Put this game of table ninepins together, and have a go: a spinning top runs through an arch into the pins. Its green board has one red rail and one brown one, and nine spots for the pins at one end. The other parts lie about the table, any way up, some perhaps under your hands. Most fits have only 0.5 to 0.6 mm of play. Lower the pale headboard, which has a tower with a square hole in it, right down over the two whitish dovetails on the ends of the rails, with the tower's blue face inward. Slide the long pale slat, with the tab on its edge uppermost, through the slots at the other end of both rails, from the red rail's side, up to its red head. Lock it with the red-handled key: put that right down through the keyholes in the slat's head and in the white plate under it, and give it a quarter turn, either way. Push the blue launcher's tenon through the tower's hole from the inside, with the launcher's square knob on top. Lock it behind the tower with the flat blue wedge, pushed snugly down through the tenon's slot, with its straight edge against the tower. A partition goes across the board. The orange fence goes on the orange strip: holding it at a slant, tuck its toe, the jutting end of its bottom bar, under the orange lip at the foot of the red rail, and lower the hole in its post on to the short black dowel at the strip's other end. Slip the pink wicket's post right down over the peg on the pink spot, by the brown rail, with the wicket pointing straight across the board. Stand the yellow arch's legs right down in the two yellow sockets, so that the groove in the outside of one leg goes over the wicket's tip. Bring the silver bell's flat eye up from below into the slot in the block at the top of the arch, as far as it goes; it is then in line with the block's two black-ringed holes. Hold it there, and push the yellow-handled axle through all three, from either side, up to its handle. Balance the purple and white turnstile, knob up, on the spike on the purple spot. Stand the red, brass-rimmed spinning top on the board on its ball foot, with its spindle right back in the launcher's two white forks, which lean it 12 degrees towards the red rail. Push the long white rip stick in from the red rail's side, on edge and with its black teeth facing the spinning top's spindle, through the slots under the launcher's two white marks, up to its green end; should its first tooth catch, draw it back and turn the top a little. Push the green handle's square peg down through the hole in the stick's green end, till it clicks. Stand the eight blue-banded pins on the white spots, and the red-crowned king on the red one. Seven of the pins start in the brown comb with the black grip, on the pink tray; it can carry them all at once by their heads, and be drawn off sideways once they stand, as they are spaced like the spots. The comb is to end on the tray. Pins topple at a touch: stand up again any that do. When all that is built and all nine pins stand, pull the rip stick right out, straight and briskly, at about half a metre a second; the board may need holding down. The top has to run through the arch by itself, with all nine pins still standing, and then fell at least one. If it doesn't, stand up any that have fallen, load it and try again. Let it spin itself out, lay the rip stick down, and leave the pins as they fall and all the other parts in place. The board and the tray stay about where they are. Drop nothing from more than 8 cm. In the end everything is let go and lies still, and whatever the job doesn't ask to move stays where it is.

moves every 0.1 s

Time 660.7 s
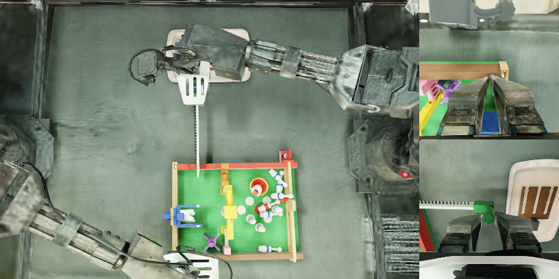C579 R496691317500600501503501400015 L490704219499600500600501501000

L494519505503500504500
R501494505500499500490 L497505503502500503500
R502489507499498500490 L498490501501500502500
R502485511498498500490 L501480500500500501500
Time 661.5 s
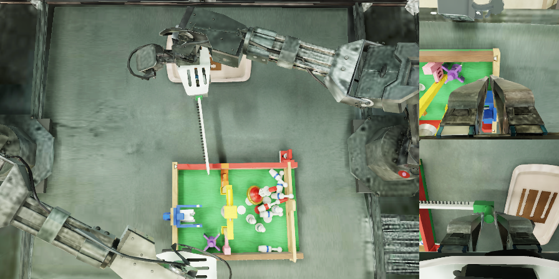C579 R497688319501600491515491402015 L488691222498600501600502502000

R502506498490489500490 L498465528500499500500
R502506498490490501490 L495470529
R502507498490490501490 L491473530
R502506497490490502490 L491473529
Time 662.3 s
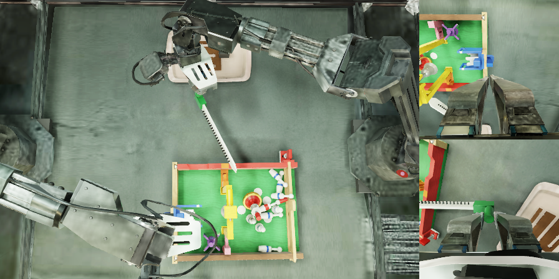C579 R497693316502595468543470415015 L480668240499600500600501502000

R501505497489490504490 L485476530
R501505496490490504490 L483477530
R501504497490491505490 L483478530
R501504496489491506490 L481480530500499501500
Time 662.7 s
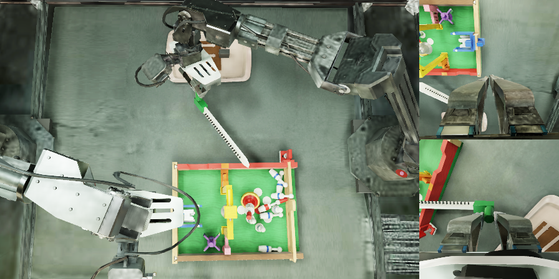C579 R497695314502591458555464425015 L474658249499600500600501502000

R501504498489491506490 L480481529
R501503498490491506490 L479482528
R500503497490491507490 L478484527
R500502497489492508490 L476485527
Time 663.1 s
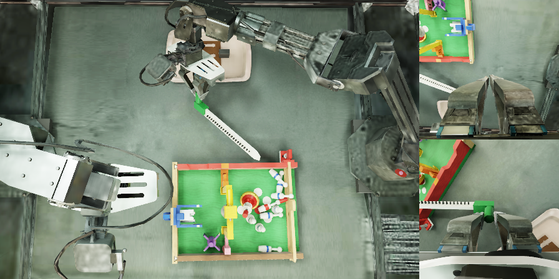C579 R497697313501585448567460437015 L465649258500600500600500502000

R500502497489492508490 L476486527500500502500
R501502498490492508490 L474487526
R501501499490492508490 L473488525
R500501498490492509490 L472489523
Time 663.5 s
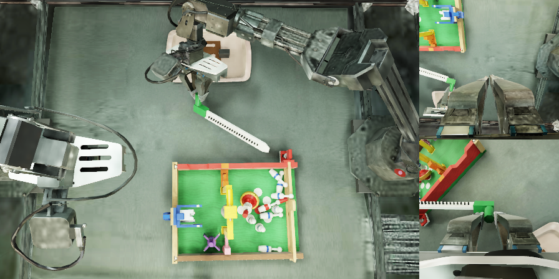C579 R497698312499579438577461449015 L455642266502600499600498502000

R500501499489493509490 L471491522500500502500
R500500500490494510490 L470493521
R500500499490494510490 L470493520
R500500500490494511490 L469495519500500503500
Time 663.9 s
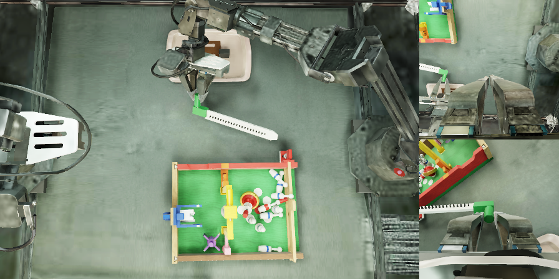C579 R496699312496571430586466461015 L442636272504600499600496501000

R500501500490494511490 L468496518500500503500
R500500501490494510490 L470498516500499504500
R500500501489494512490 L471501513501500505500
R500500501489494513490 L474504510501501506500
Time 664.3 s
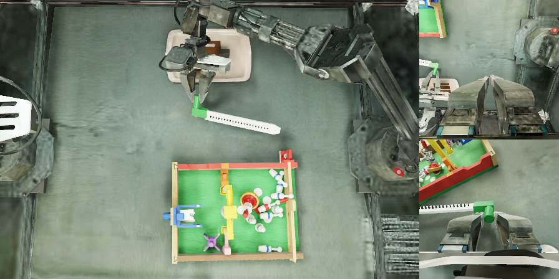C579 R496700312493562422593475472015 L430633277504600500600496501000

R500500501491496511490 L482506508500501506500
R499500502491496513490 L493507505500500505500
R499501503490495516490 L501508503500500505500
R499505504489495518490 L504507501500500505500
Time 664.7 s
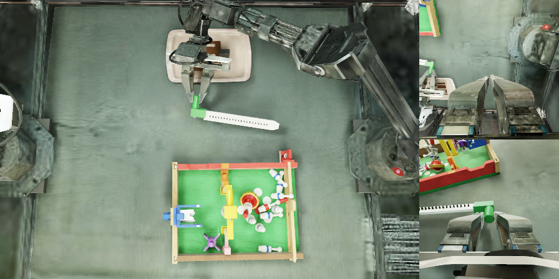C579 R495702312490554416597487480015 L425632278503600500600497500000

R500507506489496518490 L505507500500500505500
R500505504492498512490 L506507501500500505500
R500504502495500506490 L506507501500500504500
R500503501497500502490 L505506501500499504500
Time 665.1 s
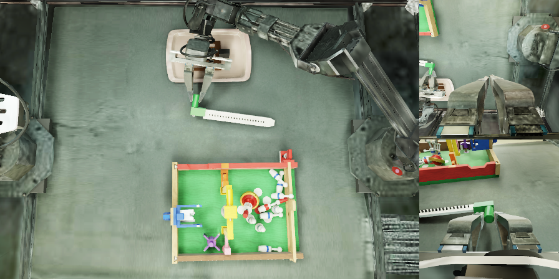C579 R494705313485544412599501484015 L426633279501600500600499500000

R500505500 L503504500
R501505500498500501490 L502502500
R501505500
R501505500
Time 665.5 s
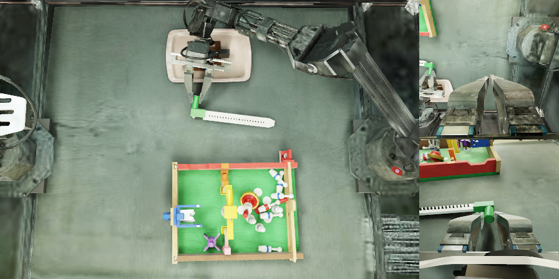C579 R494708313485544411599502484015 L426634279499600500600501501000

R500502501
hold
R501498501
R501497500
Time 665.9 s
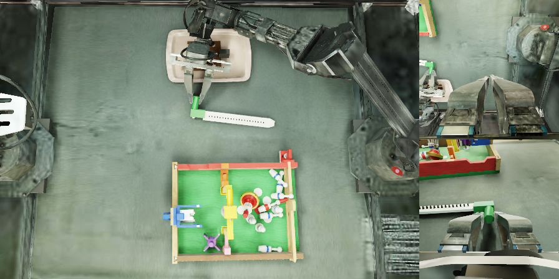C579 R494709313485543411599502484015 L426634279499600499600501501000

R501497500
R501498500
R502498500
R502498500
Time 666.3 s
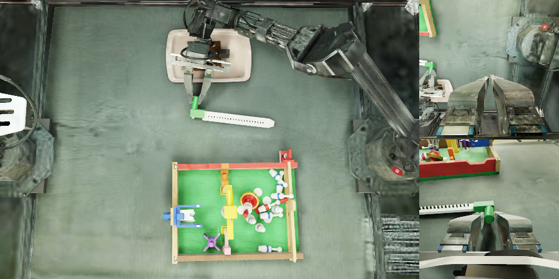C579 R494708313485543411599502484015 L426634279499600499600501501000

hold
hold
R500500501
R500501500
R500502500
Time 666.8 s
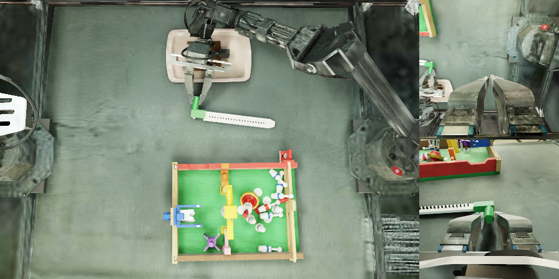C579 R495709313485542411599502484015 L426634279499600500600501501000

R499503501
R500505500
R499505501
R499506501
R499507501
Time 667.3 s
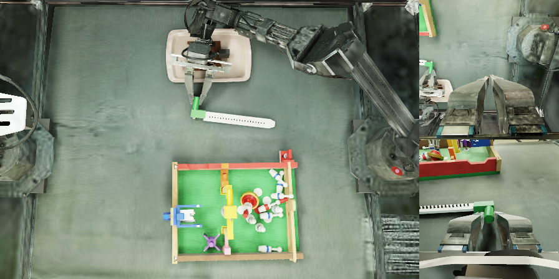C579 R495709313485542410599502484015 L426634279499600500600501501000

R499508501
R499508501
R499507501
R499508501
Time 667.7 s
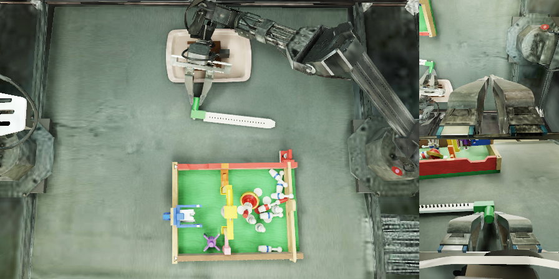C579 R495710313485542410599502484015 L426634279499600500600501501000

R499508501
R499508501
R499508501
R500500500
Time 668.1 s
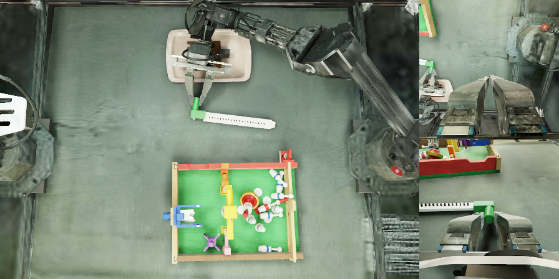C579 R495710313485541410599502484015 L426634279499600500600501501000

R500500500500500500490
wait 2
R500501500500500500529
R500501500500500500529
R500501500500500500522
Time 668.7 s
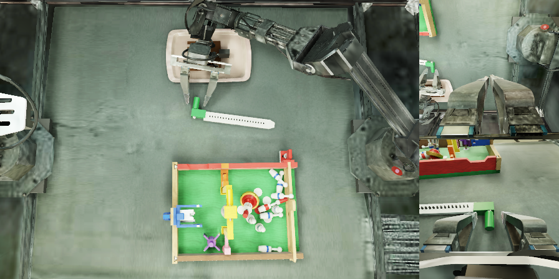C579 R495710313485541410599502484040 L426634279499600500600501501000

R500501500500500500505
hold
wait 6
R501484508501500501500
R502468517
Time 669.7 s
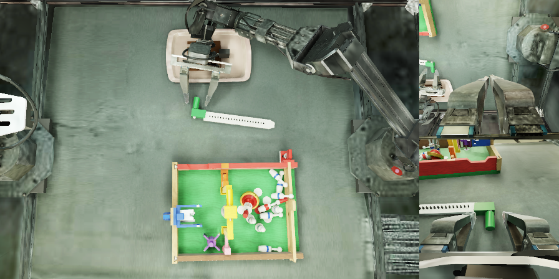C579 R495709314485541410599502484042 L426634279499600500600501501000

R504453506503502490500
R506443490505503479500
R507440476509505472500
R509444467510506468500
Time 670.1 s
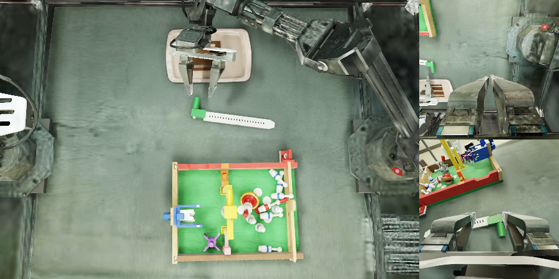C579 R498693312492550414594474476042 L426634279499600500600501501000

R512447466511508467500
R516450467512511468500
R519452469514513470500
R521454470515515471500
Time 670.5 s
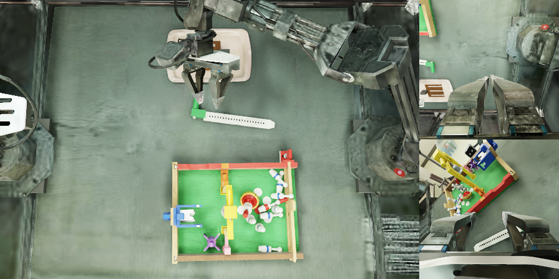C579 R503676302503564423570444457042 L426634279499600500600501501000

R524456470516516472500
R526458470517517473500
R529460471518519475500
R531462472518521477500
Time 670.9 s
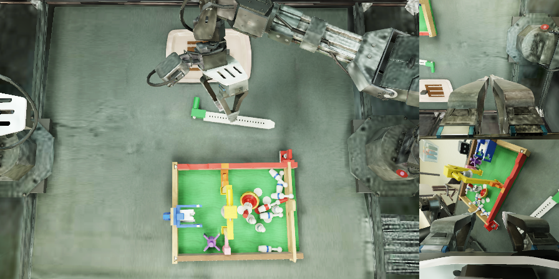C579 R513662292511576436534437430042 L426634279499600500600501501000

R533465474518523479500
R535467476519524480500
R536470477519525482500
R538472479519526483500
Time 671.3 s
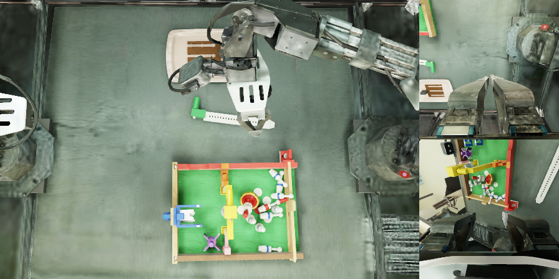C579 R525650284514586451492452413042 L426634279499600500600501501000

R539475482518528485500
R539478484519529487500
R540480486519530489500
R541482488518530490500
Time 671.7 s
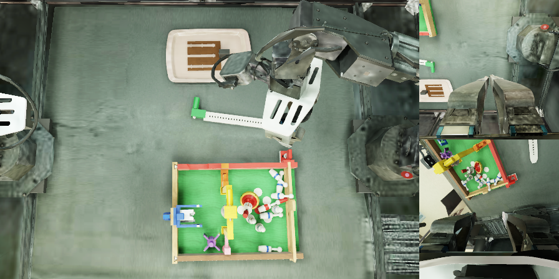C579 R540641278513594467452477415042 L426634279499600500600501501000

R542485491517531492500
R541488494517532494500
R540490497516534496500
R540493499516534497500
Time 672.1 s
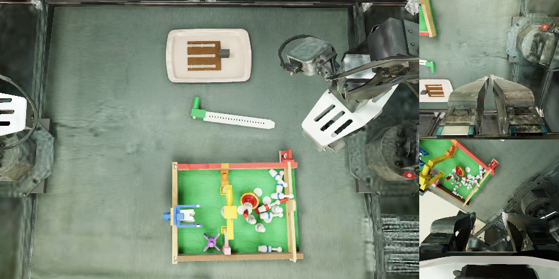C579 R555636276508598482419496441042 L426634279499600500600501501000

R539495502515534498500
R539497503514534499500
R535499507513537501500
R532500510512538502500
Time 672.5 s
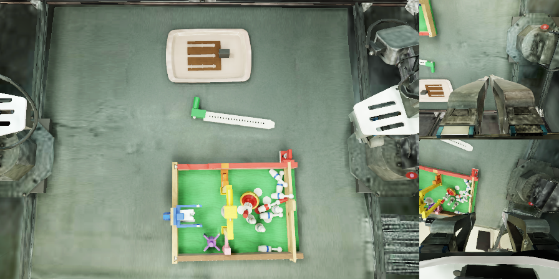C579 R570633277501600495401500484042 L426634279499600500600501501000

R517502508508524501500
R505504505505510499500
R497505503503502498500
R495505503502501497500
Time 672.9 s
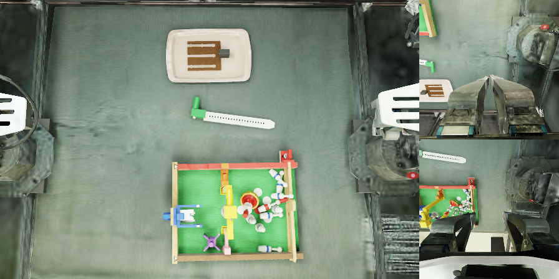C579 R574632278498600500400498498042 L426634279499600500600501501000

R495505503501501497500
R495505503501501497500
R496504502
R496502501
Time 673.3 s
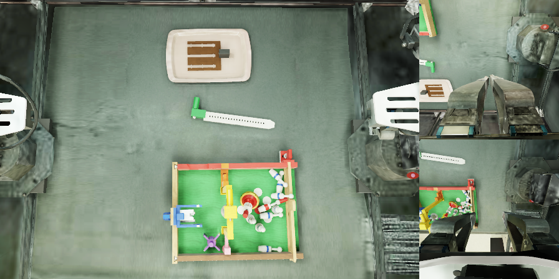C579 R573633278500600500400500498042 L426634279499600500600501501000

R498502501
hold
hold
hold
L500500500500500500540
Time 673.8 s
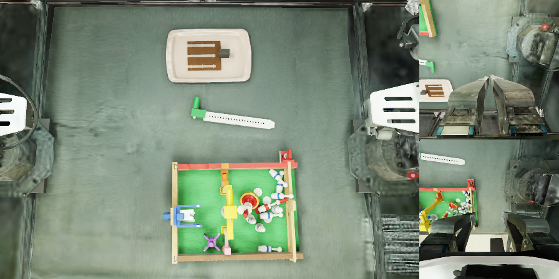C579 R573633278500600501400500499042 L426634279499600500600501501005

L500500500500500500540
L500500500500500500533
L500500500500500500513
hold
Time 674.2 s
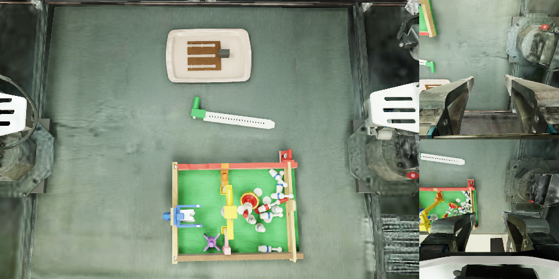C579 R573633278500600501400500499042 L426634279499600500600501501042

hold
hold
hold
hold
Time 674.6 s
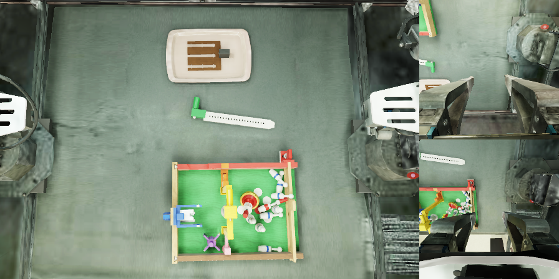C579 R573633278500600501400500499042 L426634279499600500600501501042

hold
hold
hold
hold
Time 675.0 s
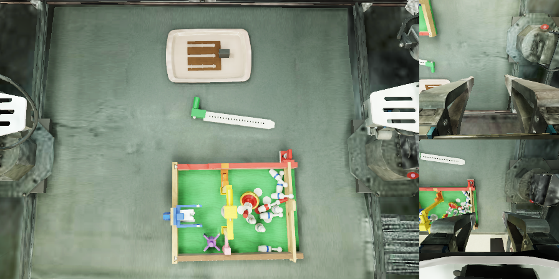C579 R573633278500600501400500499042 L426634279499600500600501501042

hold
hold
hold
hold
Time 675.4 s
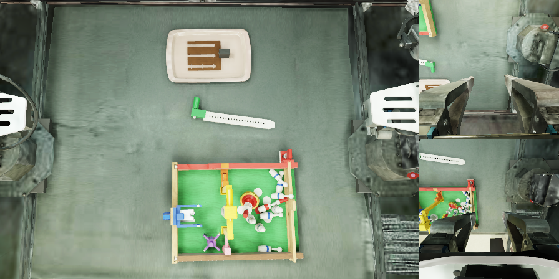C579 R573633278500600501400500499042 L426634279499600500600501501042

done
